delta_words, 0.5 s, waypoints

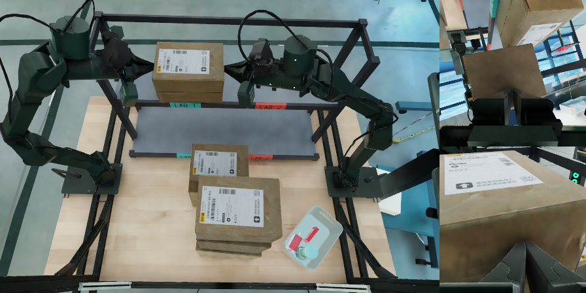R 33 540 477, -92 21 33, 33 -2 94, 0. L -158 531 473, 85 38 36, -27 -28 92, 0. Camera 1028, 2 90 43, 100 -3 0

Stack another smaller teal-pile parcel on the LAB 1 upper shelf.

R left 19 down 7 away 27 cw 2 L left 11 down 3 away 29 tipnear 1 ccw 3 tipleft 2
